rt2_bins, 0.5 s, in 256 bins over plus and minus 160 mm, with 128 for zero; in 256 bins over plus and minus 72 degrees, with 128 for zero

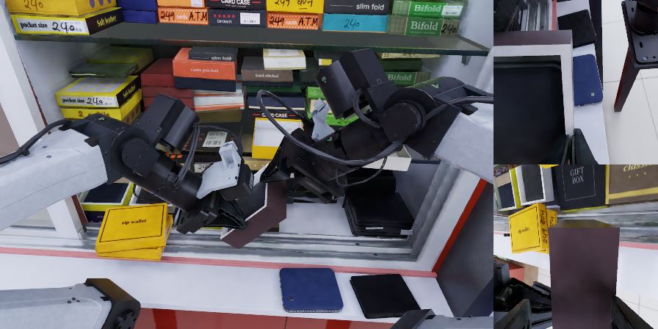R 176 -19 240, 32 62 -71, 14 -78 -62, 52. L 137 39 185, 11 -77 -63, -99 -1 -16, 4. Camera -228 -1 538, 83 7 -55, 10 -99 2

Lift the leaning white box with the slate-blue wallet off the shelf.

0 128 128 128 128 127 128 155 127 128 128 128 128 128 250
